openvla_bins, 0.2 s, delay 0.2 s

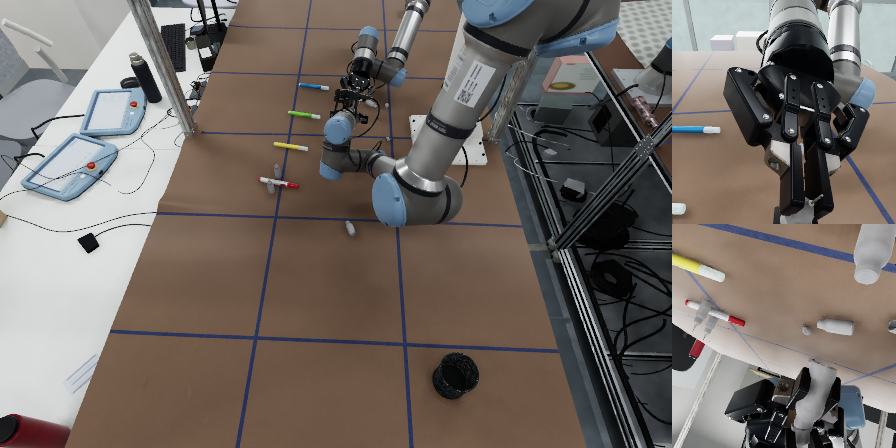R 62 -422 1327, -21 93 -31, 94 27 19, 15. L 59 -398 1362, 19 -42 89, 98 18 -12, 20. Camera 1006, 0 -57 -82

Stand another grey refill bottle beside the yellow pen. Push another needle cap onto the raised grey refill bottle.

129 128 129 125 144 123 0 128 128 128 128 128 128 0
